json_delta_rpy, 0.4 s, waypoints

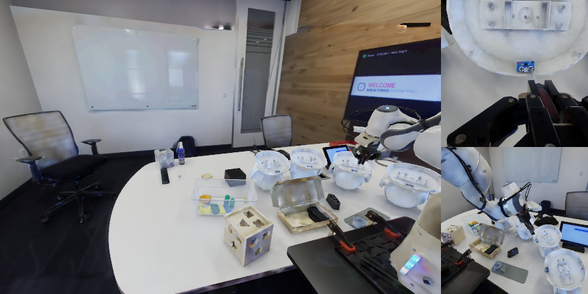R 489 -412 251, 29 -30 -91, -70 -71 1, 14. Camera -150 634 655, 89 -29 -35, -29 -96 3

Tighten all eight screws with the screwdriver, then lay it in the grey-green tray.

{"arm": {"position": {"x": -3.2, "y": -0.3, "z": -1.0}, "rotation": {"roll": 21.1, "pitch": -7.2, "yaw": -53.0}, "grip": 0.00}}
